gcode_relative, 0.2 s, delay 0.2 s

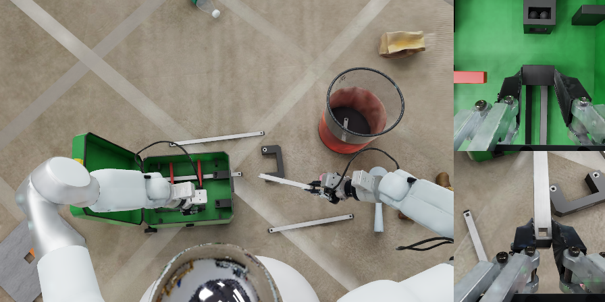R 356 -290 154, 25 64 -73, 93 -35 0, 14. L 359 47 30, -1 -41 -91, -100 3 0, 28. Camera 99 -10 1425, 30 -3 -95, -10 -99 0

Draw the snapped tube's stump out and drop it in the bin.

T1 G91 G1 X4.0 Y-16.6 Z50.9 A-0.2 B0.2 C-10.8 S0.0
T2 G91 G1 X0.0 Y0.0 Z0.0 A0.0 B0.0 C0.0 S15.2
